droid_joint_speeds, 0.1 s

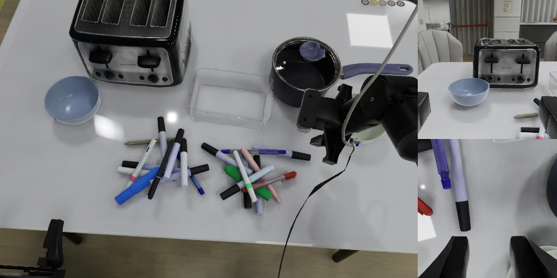R joints 4 103 -84 7 57 -71, 402 -238 116, 21 13 -97, 95 -25 18, 31. L joints -2 2 0 1 4 -3, 181 284 193, 100 -3 4, -2 -100 -5, 88. Camera 111 -14 692, 42 1 -91, 3 -100 0

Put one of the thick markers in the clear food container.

[-0.01, 0.17, -0.07, 0.02, 0.01, -0.14, 0.66, 0.00, 0.00, 0.00, 0.00, 0.00, 0.00, 0.00]
